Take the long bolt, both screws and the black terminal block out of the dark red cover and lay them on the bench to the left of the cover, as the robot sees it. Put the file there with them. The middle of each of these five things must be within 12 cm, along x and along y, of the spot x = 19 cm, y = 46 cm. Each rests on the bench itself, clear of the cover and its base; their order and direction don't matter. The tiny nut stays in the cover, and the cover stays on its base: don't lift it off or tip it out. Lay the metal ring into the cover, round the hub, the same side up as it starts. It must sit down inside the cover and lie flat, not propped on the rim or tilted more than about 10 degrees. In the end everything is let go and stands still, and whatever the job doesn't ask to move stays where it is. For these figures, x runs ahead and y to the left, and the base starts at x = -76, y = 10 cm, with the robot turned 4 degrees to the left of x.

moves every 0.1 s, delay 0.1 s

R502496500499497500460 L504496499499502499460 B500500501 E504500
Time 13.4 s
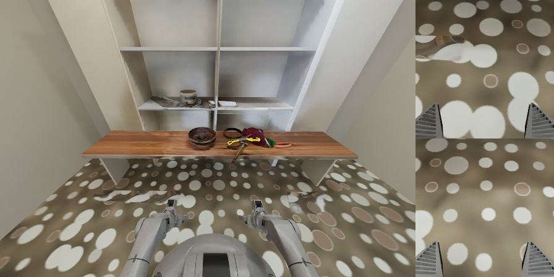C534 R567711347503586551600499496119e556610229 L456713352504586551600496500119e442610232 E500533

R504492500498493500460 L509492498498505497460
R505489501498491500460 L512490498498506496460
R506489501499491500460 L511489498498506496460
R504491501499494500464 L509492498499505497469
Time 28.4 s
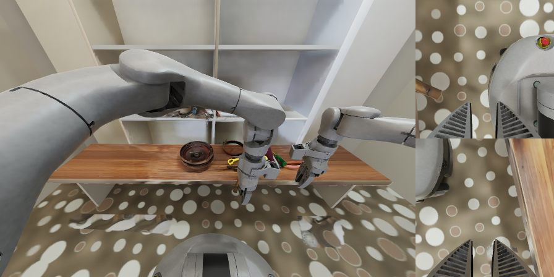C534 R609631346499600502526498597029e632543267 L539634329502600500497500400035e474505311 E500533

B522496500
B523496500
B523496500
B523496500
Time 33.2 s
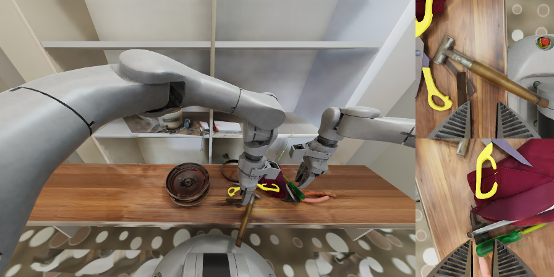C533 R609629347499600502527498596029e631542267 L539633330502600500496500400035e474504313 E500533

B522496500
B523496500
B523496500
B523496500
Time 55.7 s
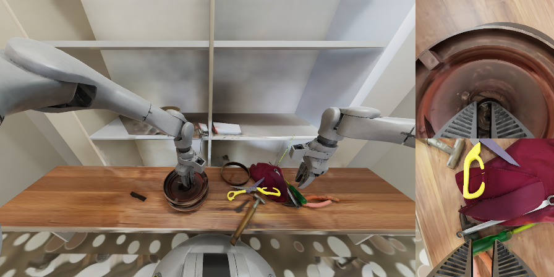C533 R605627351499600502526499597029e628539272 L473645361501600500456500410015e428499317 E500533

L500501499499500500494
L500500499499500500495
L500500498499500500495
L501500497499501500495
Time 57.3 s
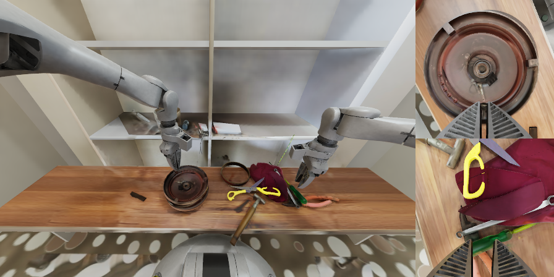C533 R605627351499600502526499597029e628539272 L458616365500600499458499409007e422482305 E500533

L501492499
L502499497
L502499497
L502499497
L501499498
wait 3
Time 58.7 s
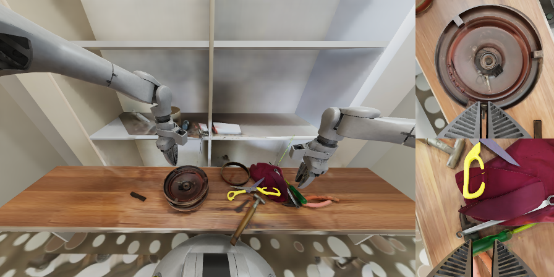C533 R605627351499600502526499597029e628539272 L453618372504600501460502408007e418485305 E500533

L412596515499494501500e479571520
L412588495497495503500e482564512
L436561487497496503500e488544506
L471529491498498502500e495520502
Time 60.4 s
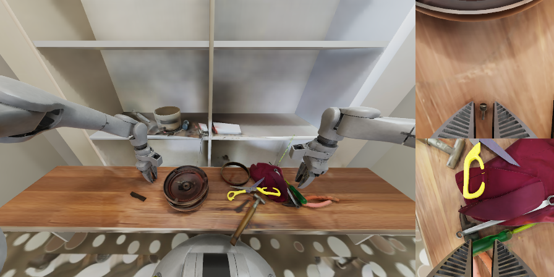C533 R605627351499600502526498597029e628539272 L417654377502600499467499405024e410511313 E500533

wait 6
L510492504501499499500e501494499
L534472508502498498500e505478498
L560448507502495497500e510461495
L572432497501494499500e513448490
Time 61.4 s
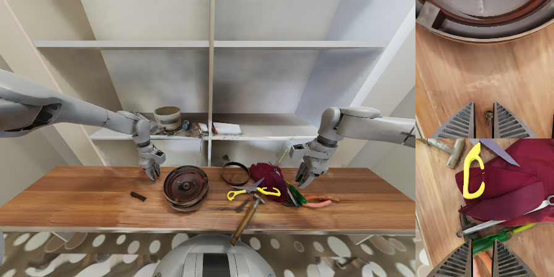C533 R605627351499600502526498597029e628539272 L426648378504600500470501405024e411507312 E500533

L567429484500495501500e515445485
L548440474499496503500e513452483
L527460478500498503500e508468487
L511482490e504485493
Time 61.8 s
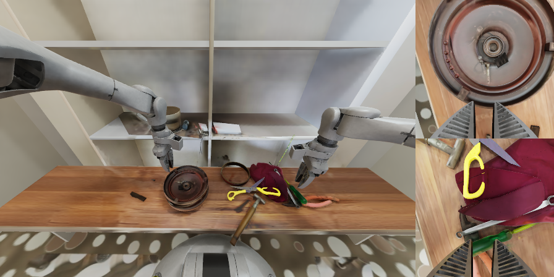C533 R605627351499600502526499597029e628539272 L448624371502600499476500403024e416489307 E500533

L503495498
hold
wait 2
L504514500499498500500e503508507
L510546500500497500500e509526519
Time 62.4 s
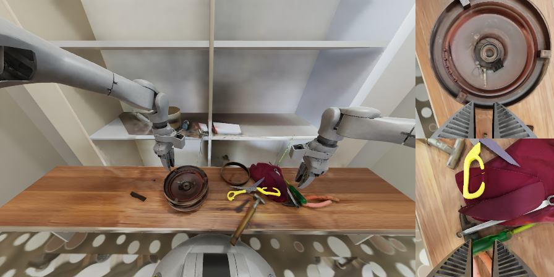C533 R605627351499600502526499597029e628539272 L450622369501600500476500403024e417487307 E500533

L515573495499497500500e514541527
L513566488e512538523
L507535490e506521511
L502511495
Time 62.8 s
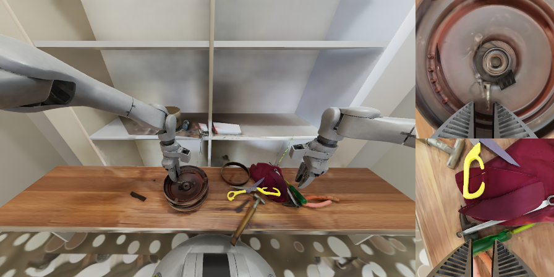C533 R605627351499600502526498597029e628539272 L455644368501600499479500402024e421498314 E500533

L501502500
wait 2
L500502500
L500503500
L500503499
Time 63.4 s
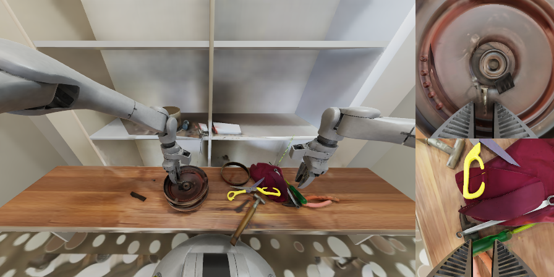C533 R605627351499600502526498597029e628539272 L455644368501600499479499402024e421499315 E500533

L500503499
L500504499
L501504498
L501503499
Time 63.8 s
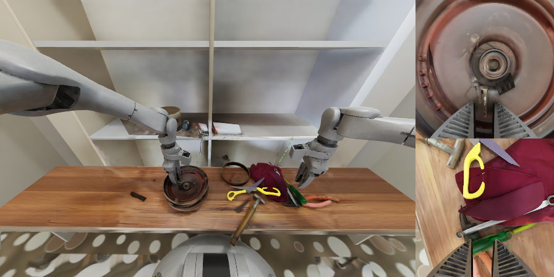C533 R605627351499600502526498597029e628539272 L455645368501600499479500402024e421500315 E500533

L500503499
L500503500
L500503500
L501502500500500500495
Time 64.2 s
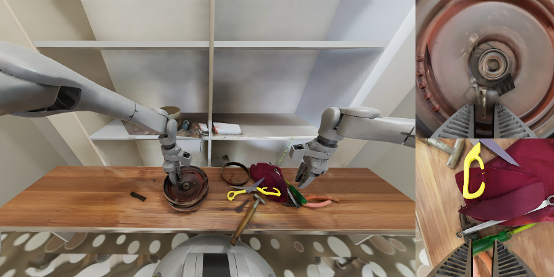C533 R605627351499600502526498597029e628539272 L455646368501600499480499402024e421501315 E500533

L501501500500500500495
L501501500500500500492
L500501500500500500492
L500501500500500500493
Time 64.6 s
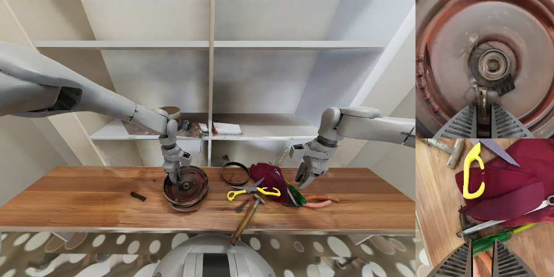C533 R605627351499600502526498597029e628539272 L455646367501600499479499402015e421501315 E500533

L500500500500500500495
L500500500500500500495
L500500500500500500495
L500500500500500500495
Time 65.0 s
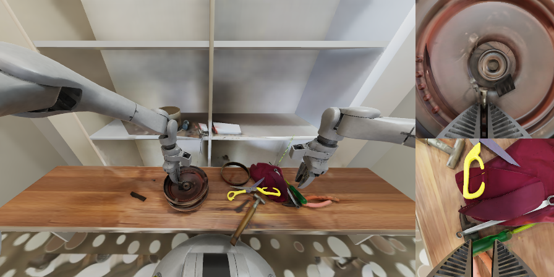C533 R605627351499600502526498597029e628539272 L455647367501600499479499402006e421501315 E500533

L500500500500500500495
L500500500500500500506
hold
hold
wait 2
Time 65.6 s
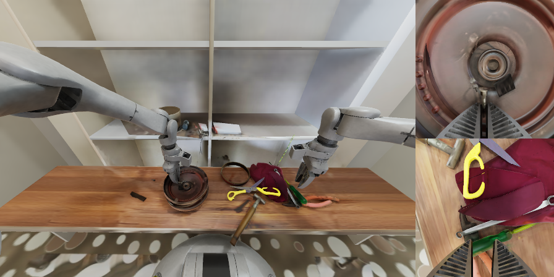C533 R605627351499600502526498597029e628539272 L455647367501600499479499402006e422499314 E500533

L502488502e499493497
L505458506500498500500e501474490
L509424507e504452480
L511405505501498500500e506441471
L510408500e505445468
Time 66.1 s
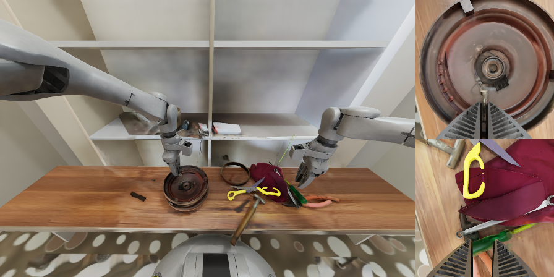C533 R605627351499600502526499597029e628539272 L458627368502600498482498402006e422490311 E500533

L506435499502499500500e503462474
L502471499e501483487
L499492499
L499499498
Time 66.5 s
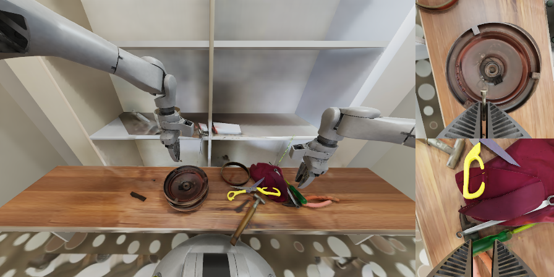C533 R605627351499600502526499597029e628539272 L460606368502600500483500401006e423477303 E500533

L499500498
L499500498
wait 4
L491512508500499499500e494509505
L464544524502497497500e479533514
L424585531502495497500e461560519
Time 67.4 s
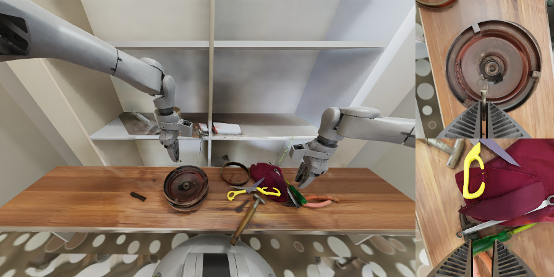C533 R605627351499600502526499597029e628539272 L457610371503600501484501401006e421480303 E500533

L392614511500493499500e452577515
L428578495498495499500e470551507
L434569477497496501500e475543500
L438557479498498502500e479537497
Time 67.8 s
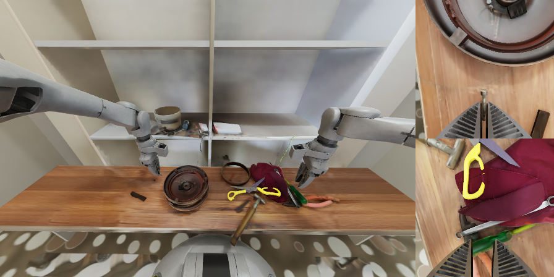C533 R605626350499600502526499597029e628539271 L422645375503600502491502400006e407503308 E500533

L460538480497498502500e487524498
L491511495
L499502502
L499501502
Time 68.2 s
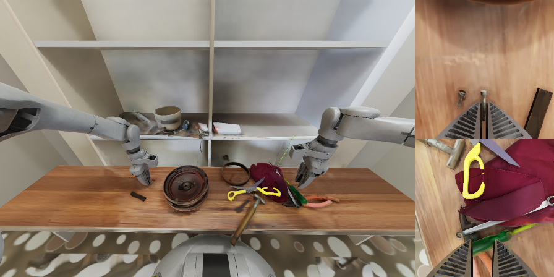C533 R605627351499600502526499597029e628539272 L412654370502600499493499400006e403509308 E500533

L499501502
L499500502
L499500502
L499500502
L499501502
L499500502
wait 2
L500501501501500500519
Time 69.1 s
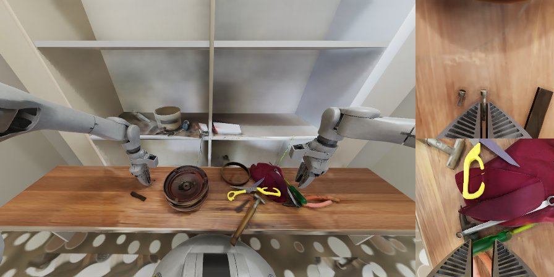C533 R605627351499600502526499597029e628539272 L411654370502600499493499400006e403509308 E500533

L500501501501500500519
L499500501500500500512
L498499502
hold
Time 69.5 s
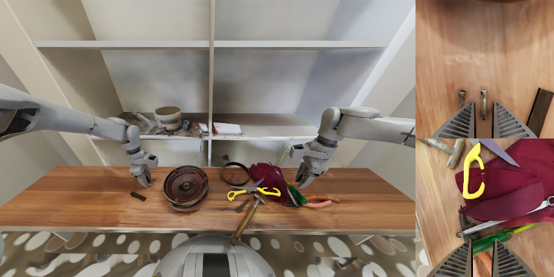C533 R605627351499600502526499597029e628539272 L411654370502600500493500400023e403509308 E500533

hold
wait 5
L508491504501499500500e501494499
L529467512502498499500e507479499
L552437517502495498500e514460497
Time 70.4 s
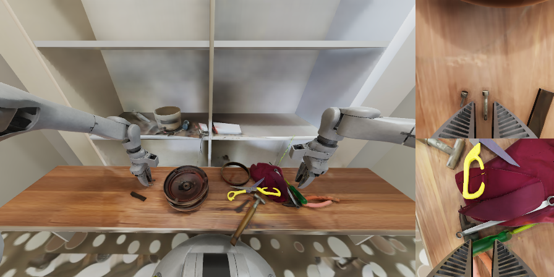C533 R605627351499600502526499597029e628539272 L414652371502600500493500400023e404507307 E500533

L563417513502494499500e519448493
L559414499500495501500e521445487
L547425488499496502500e519452485
L527451488500497502500e512468487
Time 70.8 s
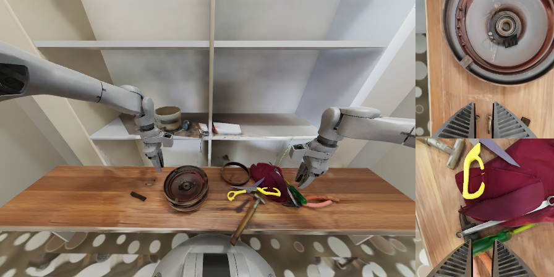C533 R605627351499600502526499597029e628539272 L439619372503600499501499400023e411489304 E500533

L510478494e505485493
L502493498
L500498499
hold
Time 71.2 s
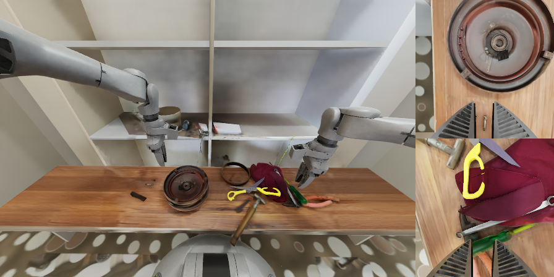C533 R605627351499600502526499597029e628539272 L442614371502600500502500400023e413483302 E500533

hold
hold
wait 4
L506509501e504504506
L520531504500499500500e513516518
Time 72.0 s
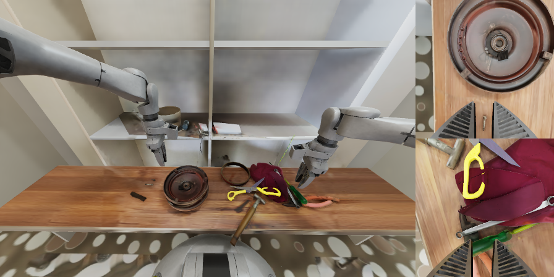C533 R605627351499600502526499597029e628539272 L442614370502600500503500400023e414484303 E500533

L535557505500498500500e524531531
L543575497e530542537
L543574489498499501500e529544532
L530554486e520534521
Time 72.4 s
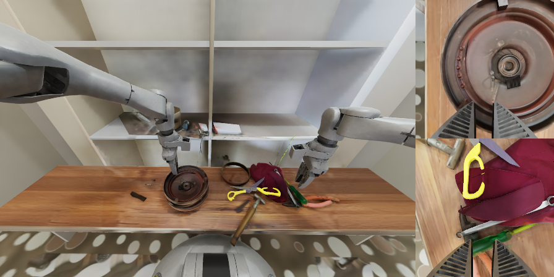C533 R605627351499600502526499597029e628539272 L457634372502600501505501400023e422494312 E500533

L512527490e509517509
L502508497
L500502502
L500501502
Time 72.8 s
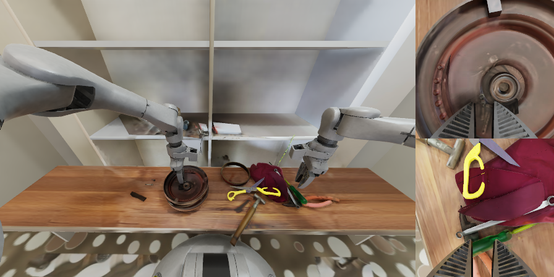C533 R605627351499600502526499597029e628539272 L462644369502600499505499400023e426501317 E500533

L500501502
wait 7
L501501500
L501502500
L501503500
L500503500
L500503500
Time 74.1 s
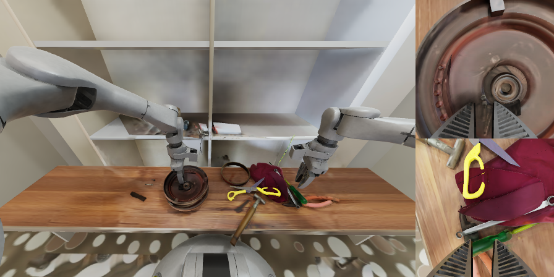C533 R605627351499600502526499597029e628539272 L462645369501600500505500400023e426502317 E500533

L501503500
L501503500
L501503500
L501502500
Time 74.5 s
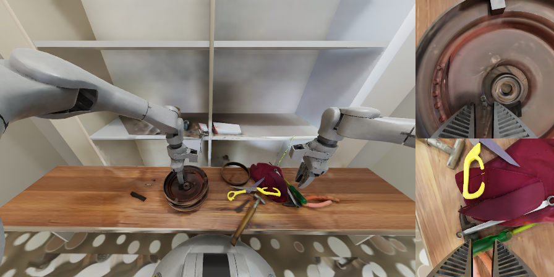C533 R605627351499600502526499597029e628539272 L462646369501600500506500400023e427502317 E500533

L501501500500500500495
L501501500500500500495
L500500500500500500492
L500500500500500500492
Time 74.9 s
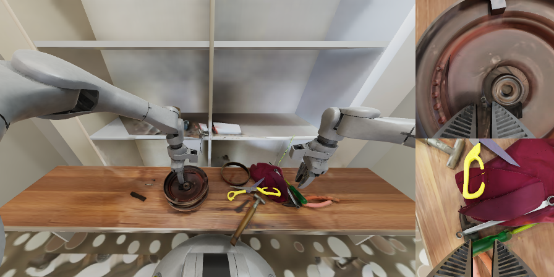C533 R605627351499600502526499597029e628539272 L462647369501600500505500400017e427503318 E500533

L500500500500500500493
L500500500500500500495
L500500500500500500495
L500500500500500500495
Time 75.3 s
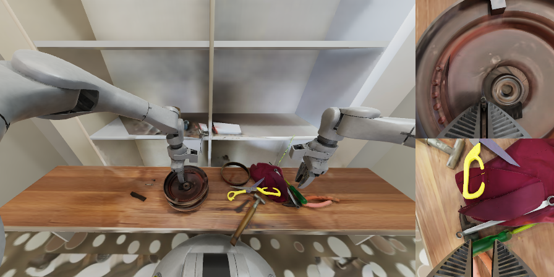C533 R605627351499600502526499597029e628539272 L462647369501600500505500400006e427503318 E500533

L500500500500500500495
L500500500500500500495
L500500499500500500506
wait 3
L494490500e495493496
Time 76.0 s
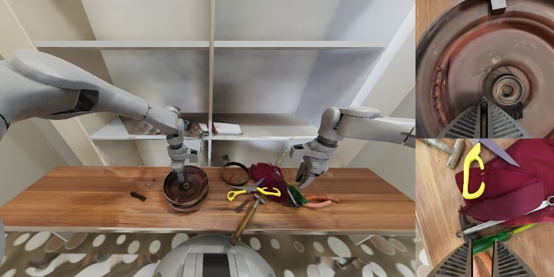C533 R605627351499600502526499597029e628539272 L462647369501600500505500400006e426501317 E500533

L480467501e486476487
L466441501501499500500e476459474
L464425500e471451464
L471429496e474456463
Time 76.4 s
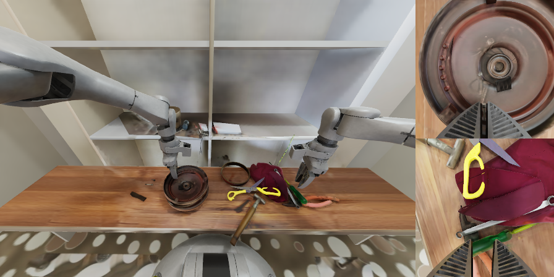C533 R605627351499600502526499597029e628539272 L453632367501600498506498400006e421493312 E500533

L483450496e482471472
L493476500e492487486
L498493501
hold
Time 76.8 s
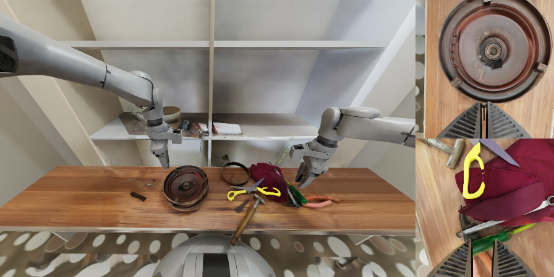C533 R605627351499600502526499597029e628539272 L447616366501600500507500400006e414483303 E500533

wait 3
L484523503500499499500e490515504
L450575499500497499500e470547509
L421619481499496500500e456572507
L448584475497497499500e470550502
